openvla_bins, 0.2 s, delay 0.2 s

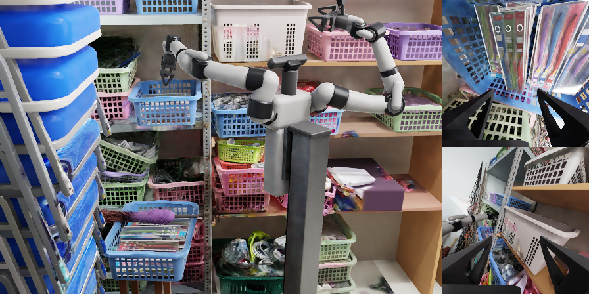R 381 -531 1879, -85 -35 39, 52 -57 64, 89. L -257 -318 2196, -22 80 56, 5 59 -81, 80. Base. Camera 1061, 0 -94 -34

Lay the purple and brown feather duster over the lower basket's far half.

128 128 128 128 128 128 253 132 138 108 122 130 128 224 128 128 128
